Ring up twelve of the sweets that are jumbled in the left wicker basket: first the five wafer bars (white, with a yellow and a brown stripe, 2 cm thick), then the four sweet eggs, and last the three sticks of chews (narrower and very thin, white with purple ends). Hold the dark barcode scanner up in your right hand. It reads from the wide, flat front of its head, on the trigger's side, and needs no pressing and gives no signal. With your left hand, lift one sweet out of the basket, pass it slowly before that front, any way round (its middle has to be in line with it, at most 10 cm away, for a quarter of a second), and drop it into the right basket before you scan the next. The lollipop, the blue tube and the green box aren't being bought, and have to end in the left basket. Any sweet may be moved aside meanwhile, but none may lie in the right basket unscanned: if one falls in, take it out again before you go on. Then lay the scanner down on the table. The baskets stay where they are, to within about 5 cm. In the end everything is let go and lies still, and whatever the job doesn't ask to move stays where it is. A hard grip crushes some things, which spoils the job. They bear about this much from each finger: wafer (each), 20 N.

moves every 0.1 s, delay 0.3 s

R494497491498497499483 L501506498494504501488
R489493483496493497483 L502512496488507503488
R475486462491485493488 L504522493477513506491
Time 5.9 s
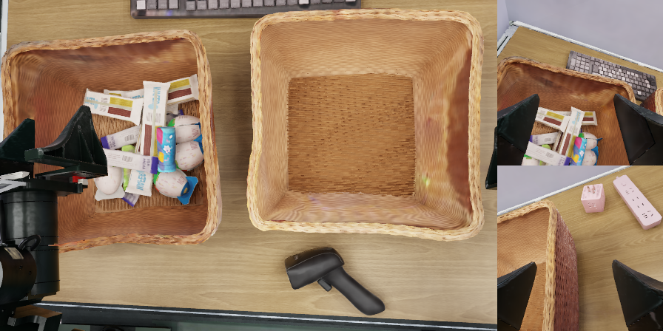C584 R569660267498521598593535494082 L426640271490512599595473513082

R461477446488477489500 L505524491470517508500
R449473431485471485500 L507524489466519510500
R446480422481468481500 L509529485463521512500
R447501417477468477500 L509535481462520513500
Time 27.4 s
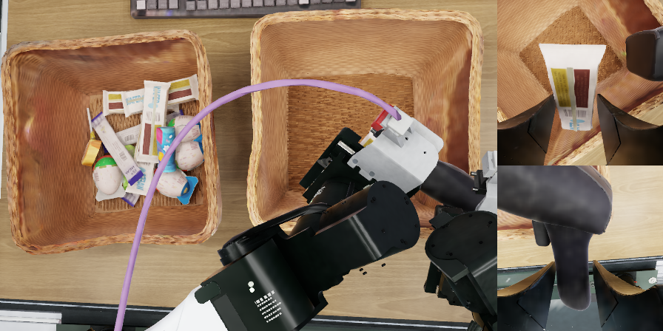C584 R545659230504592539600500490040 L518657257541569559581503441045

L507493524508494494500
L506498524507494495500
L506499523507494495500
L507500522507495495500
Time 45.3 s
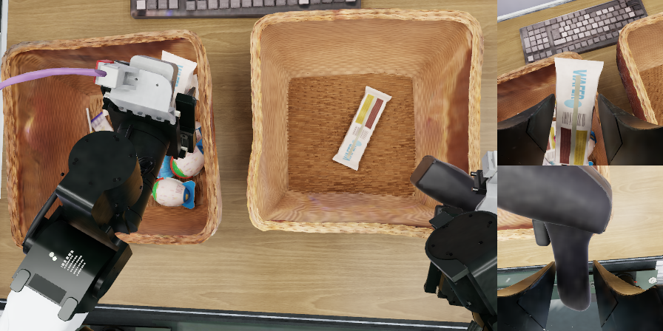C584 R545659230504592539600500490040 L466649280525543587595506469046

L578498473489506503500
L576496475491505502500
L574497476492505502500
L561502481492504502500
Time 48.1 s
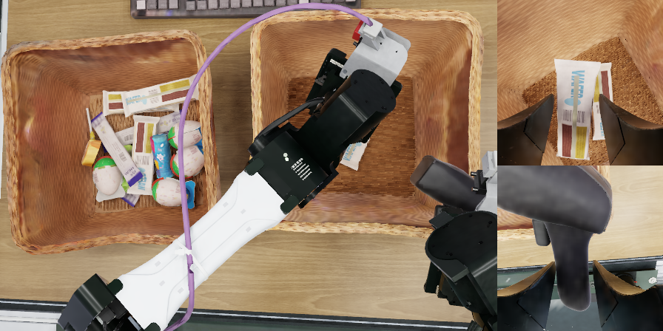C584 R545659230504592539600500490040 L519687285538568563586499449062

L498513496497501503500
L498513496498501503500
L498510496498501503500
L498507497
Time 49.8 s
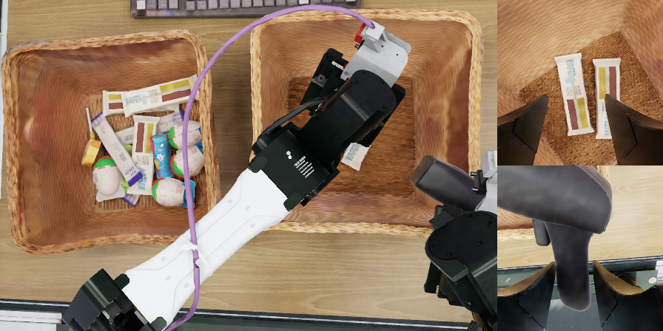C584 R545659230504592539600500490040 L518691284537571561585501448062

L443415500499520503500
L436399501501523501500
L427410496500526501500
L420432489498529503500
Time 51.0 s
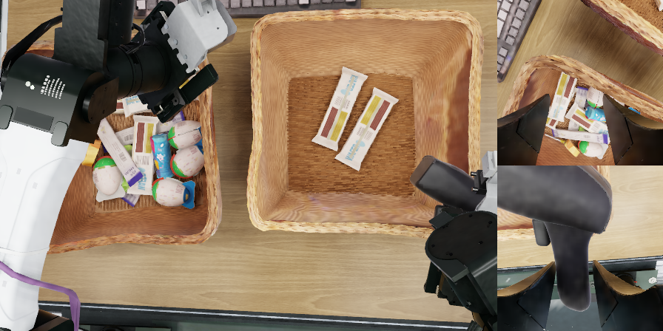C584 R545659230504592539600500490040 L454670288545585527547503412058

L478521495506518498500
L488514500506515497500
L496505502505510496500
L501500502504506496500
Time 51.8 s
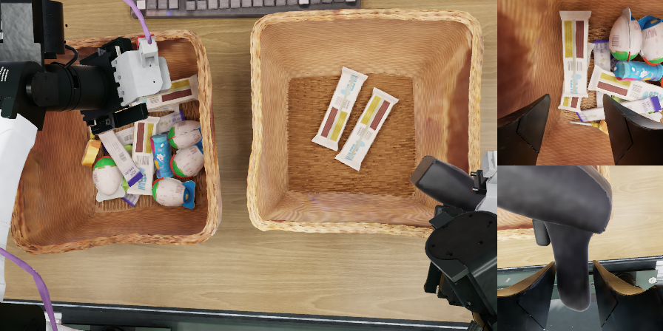C584 R545659230504592539600500490040 L436685285547587516521506403058

L504499497499501496500
L503499498499500497500
L501500498
L500500498
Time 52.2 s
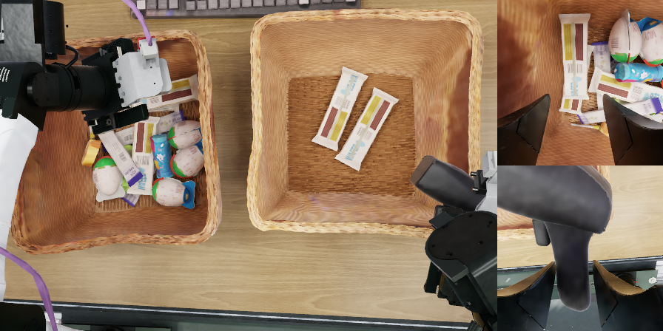C584 R545659230504592539600500490040 L437685284549586515520506402058

L499501498
L499500498
L499501498
hold
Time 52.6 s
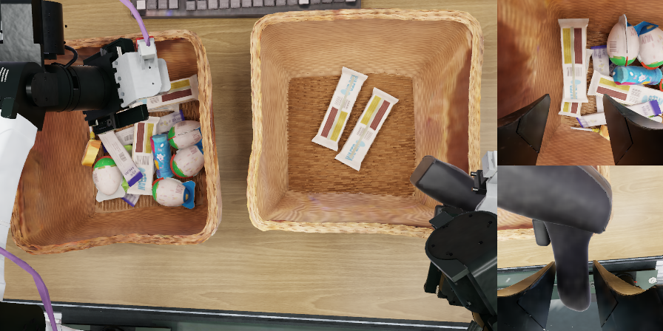C584 R545659230504592539600500490040 L437685284551585515520505402058

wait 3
L499509500501500501500
L497519502502500501500
L496533505504500501500
L495539513508500501500
L496533518509500501500
L497525521509500501500
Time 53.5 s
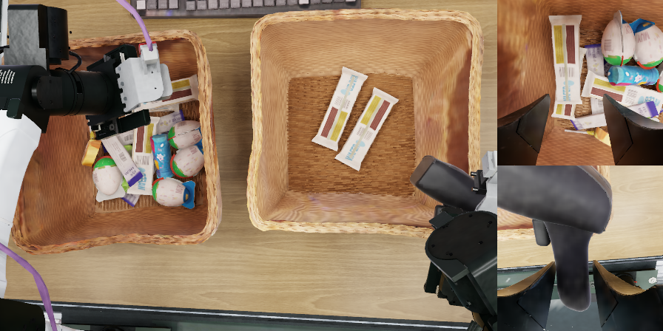C584 R545659230504592539600500490040 L437693281551585512521501402058

L498512522509500501500
L498507518507500501500
L498504512505500501500
L499503510504500501500
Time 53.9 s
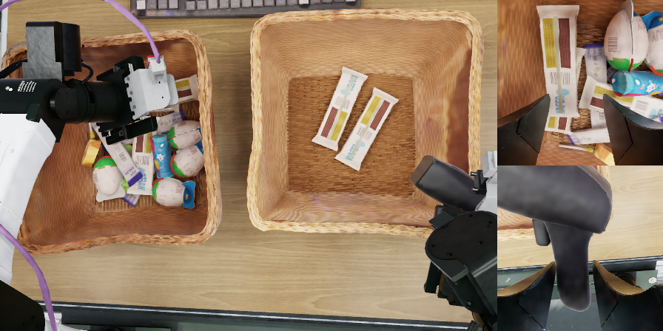C584 R545659230504592539600500490040 L436700283551585515521505402058

L499503508503501501500
L499503507
L499503506
L499502505
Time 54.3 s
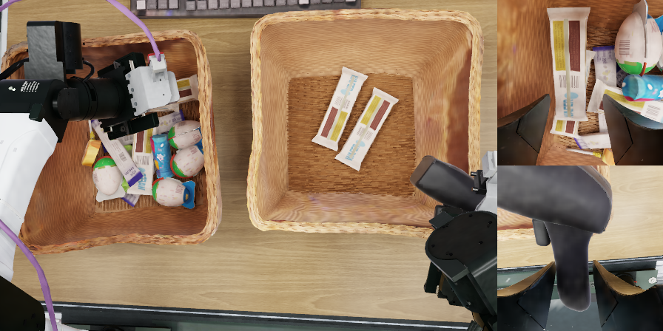C584 R545659230504592539600500490040 L436701285551584518521508403058

L499500504
L499499502
L499499502
L499499501
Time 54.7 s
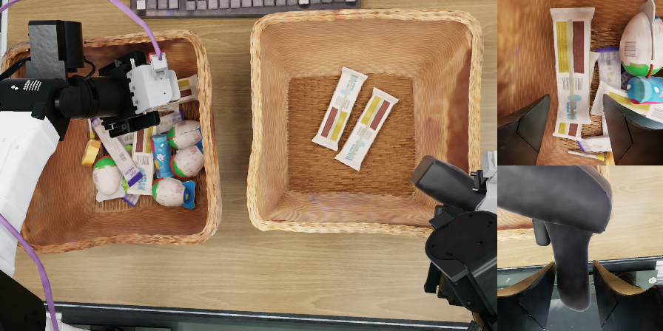C584 R545659230504592539600500490040 L436702286551584518521508403058

L499499501
hold
hold
hold
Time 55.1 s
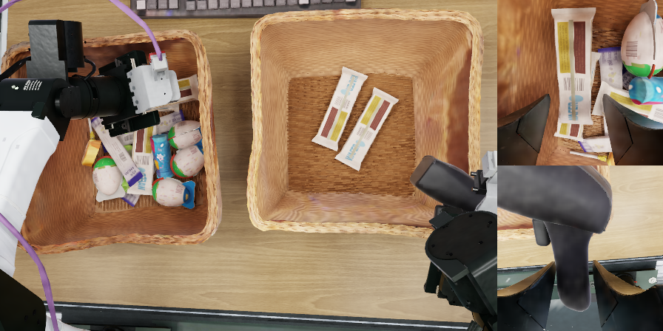C584 R545659230504592539600500490040 L436702286550585518520509403058

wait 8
L500502501
L500505501
L500505501
L500508502
L500510502501500501500
L500510501
L500511500
L500513498
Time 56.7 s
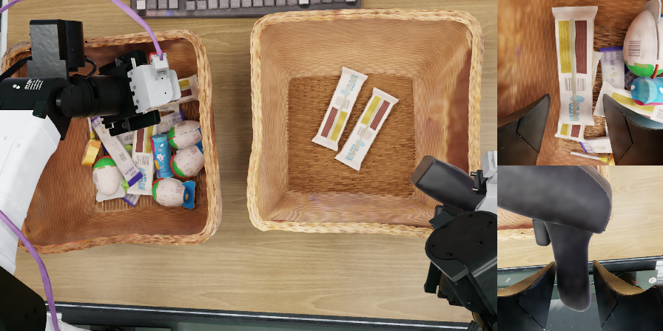C584 R545659230504592539600500490040 L436703287550585519520510403058

L501515496
L501517495
L501518494498500501500
L501517494
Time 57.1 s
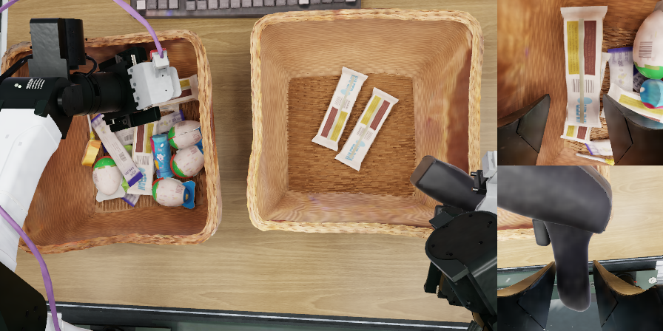C584 R545659230504592539600500490040 L436704289549584521521512403058

L501517494
L502517494
L502517494
L502516495
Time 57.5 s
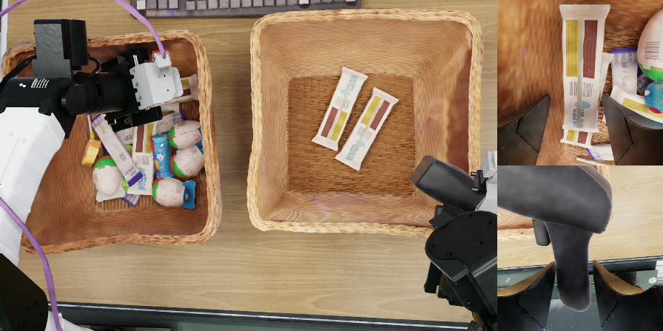C584 R545659230504592539600500490040 L435705289549585521521512403058

L502515496
L502513496500500501495
L502513496500500501495
L502512496500500501491
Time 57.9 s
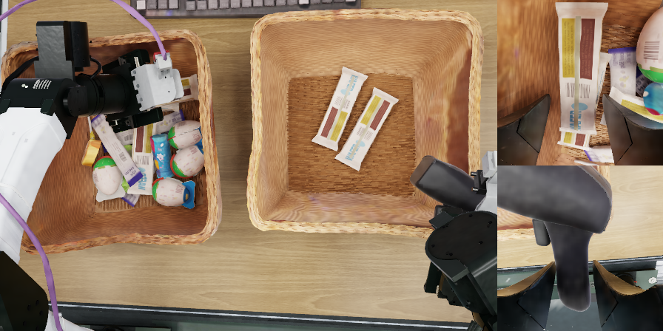C584 R545659230504592539600500490040 L435706288549585520521511403057

L502510496499500500491
L502508497499500500491
L502505499500500500491
L502504499500501500491
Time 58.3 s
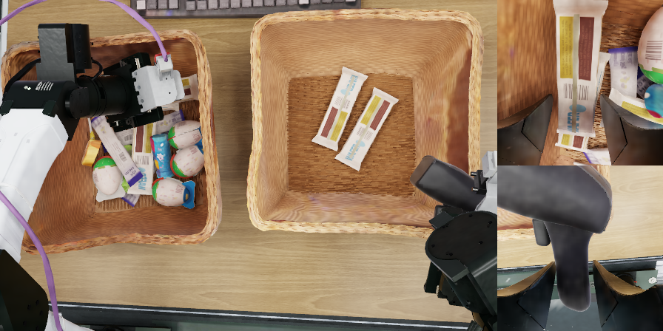C584 R545659230504592539600500490040 L435709287548585521521511403046

L501503499500500500495
L500503500500500500495
L500503500500500500495
L500503500500500500506
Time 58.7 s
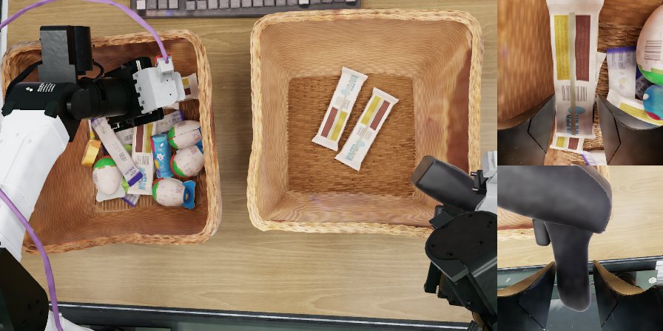C584 R545659230504592539600500490040 L435709287548585520521511403045

L501503499
L501503499
L500503500
L500503499
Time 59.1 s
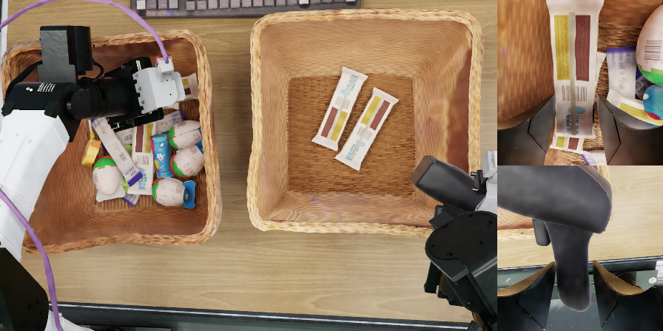C584 R545659230504592539600500490040 L435709287548585520521511403045

L500503499
L501503499
L500497499
L500491498
L500482496
L499474495
L499459487499497498500
L500444479499495496500
L501435472499493494500
L502433468499491492500
L502447469498491492500
L502464470495492492500
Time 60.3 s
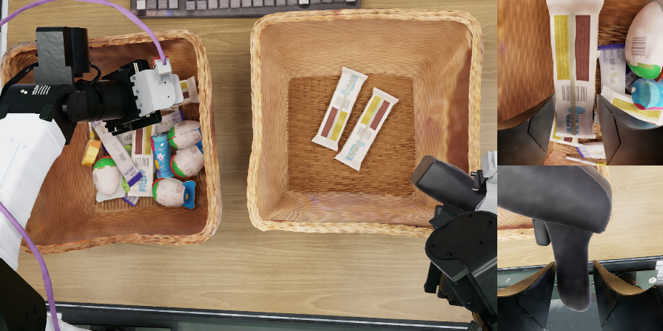C584 R545659230504592539600500490040 L435699284548585522524512404045

L503480475493495493500
L504488481494496494500
L504489485496498494500
L503488487497498494500
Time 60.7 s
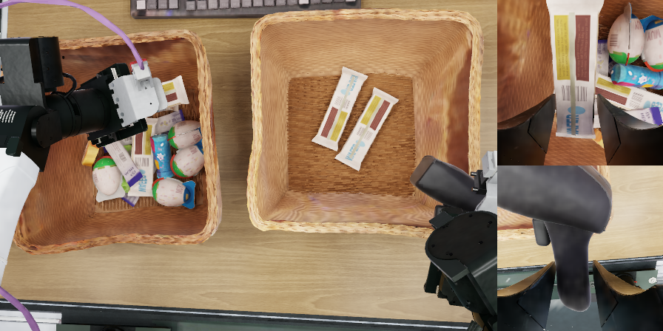C584 R545659230504592539600500490040 L434690279549584525530511405045

L503487489498499495500
L503486489498499495500
L503487491499499496500
L503489494500499497500
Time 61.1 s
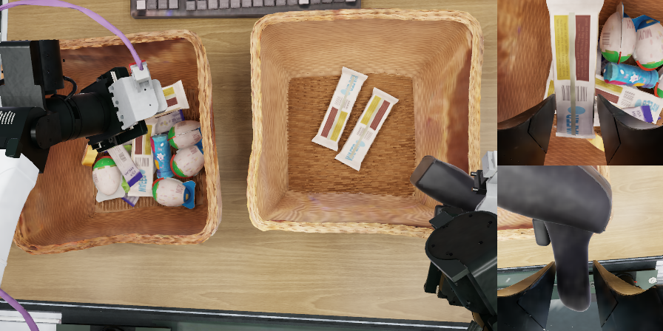C584 R545659230504592539600500490040 L434690278550583523531508405045

L502493497
hold
L500502501
L499503501
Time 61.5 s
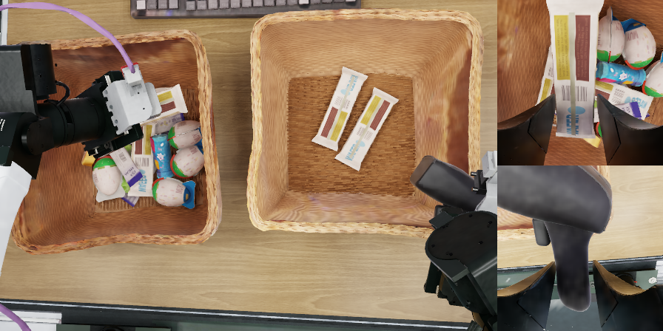C584 R545659230504592539600500490040 L435686276552582524532507406045

L499503502
L499503502
L499503502
L499503502
L499503502
L499502502
L499502502
L499502502
L499502502
L499502502
L499501502
hold
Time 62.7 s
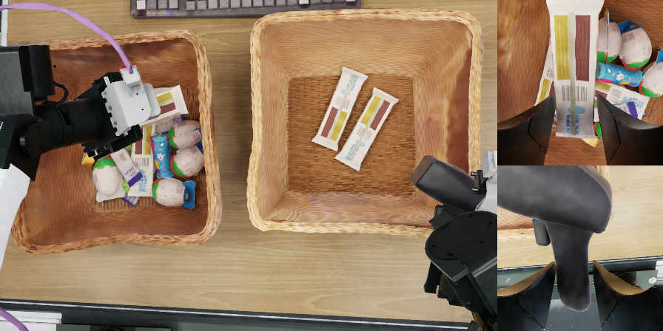C584 R545659230504592539600500490040 L435687275553582523533506406045

hold
hold
hold
hold
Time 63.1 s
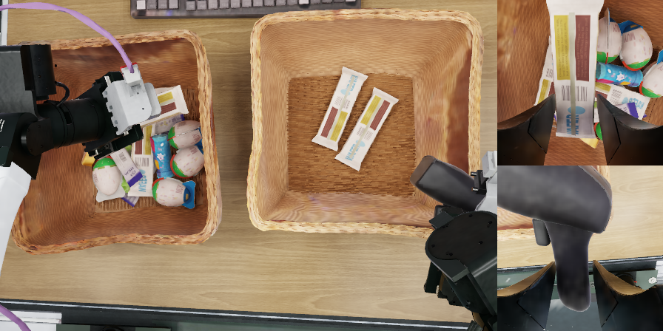C584 R545659230504592539600500490040 L435687276553582523533506406045

L500491498500498498500
L500482497501496497500
L505461492502491492500
L512440487503486489500
L533425483505483486500
L551419482506482485500
L570430482505482486500
